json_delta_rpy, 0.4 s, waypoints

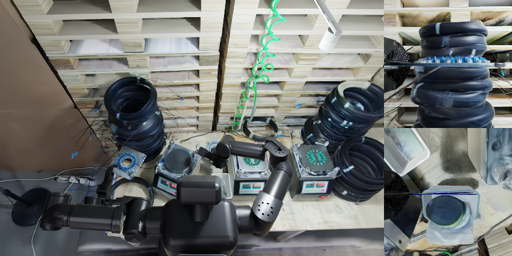R 439 -158 229, 41 -17 -90, 78 -46 44, 1. L 356 480 321, 100 -8 -1, -1 0 -100, 4. Camera -197 29 1518, 57 -1 -82, -1 -100 0

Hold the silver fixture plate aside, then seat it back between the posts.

{"right": {"position": {"x": 0.0, "y": -0.1, "z": -0.1}, "grip": 0.00}, "left": {"position": {"x": 1.3, "y": 0.3, "z": 3.3}, "rotation": {"roll": 0.1, "pitch": -0.6, "yaw": -0.1}, "grip": 0.00}}
